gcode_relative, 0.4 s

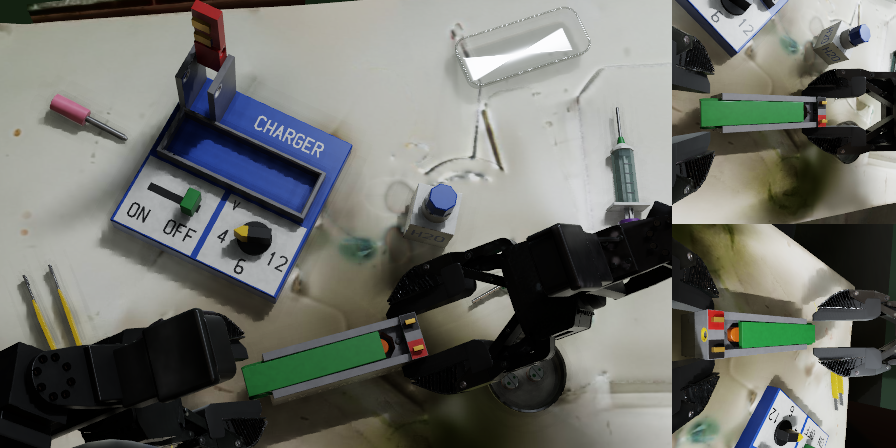R 296 -127 28, -21 79 -57, 97 26 0, 40. L 258 17 57, 17 -60 -78, -97 -26 -1, 36. Camera 139 7 857, 31 -8 -95, -2 -100 8

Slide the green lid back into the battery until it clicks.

T1 G91 G1 X0.0 Y0.0 Z0.0 A0.0 B0.0 C0.0 S27.9
T2 G91 G1 X-3.1 Y8.4 Z-0.2 A-10.2 B-2.5 C-0.2 S33.7
